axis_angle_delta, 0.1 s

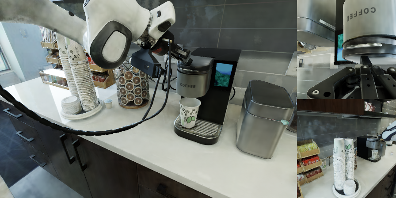R 686 -326 337, 76 -36 -55, 43 90 0, 0. Camera 178 -533 478, 70 53 -47, 59 -81 -3

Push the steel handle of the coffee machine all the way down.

position: -0.5 0.4 -0.5; rotation: 0.49 0.85 0.20 1.0; gripper: 0.0
